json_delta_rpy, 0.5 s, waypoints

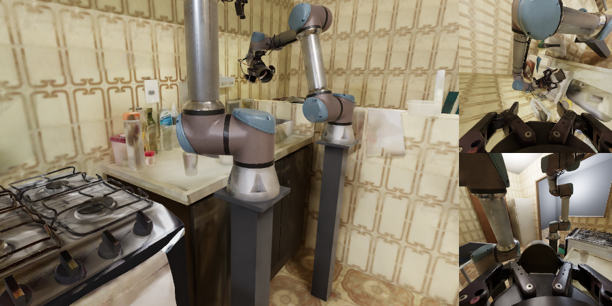R 376 -291 533, -70 64 -32, 70 71 -10, 77. L 402 -136 815, 30 -76 -58, -22 54 -81, 87. Camera -404 1016 546, 59 -76 -28, -79 -61 0

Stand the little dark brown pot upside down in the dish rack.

{"right": {"position": {"x": 95.5, "y": -116.0, "z": -78.7}, "rotation": {"roll": -36.7, "pitch": -19.3, "yaw": -5.1}, "grip": 0.42}, "left": {"position": {"x": 0.0, "y": 0.0, "z": 0.1}, "grip": 1.00}}
